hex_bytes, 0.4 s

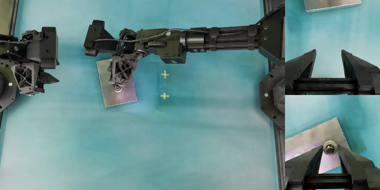R -65 719 256, -41 91 8, 19 0 98, 24. L -216 654 211, 41 91 2, 6 -1 -100, 43. Camera 786, 3 97 22, 100 -3 0

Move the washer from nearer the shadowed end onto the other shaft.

8847F96298007F57FFCC38298017F48098107EE53B
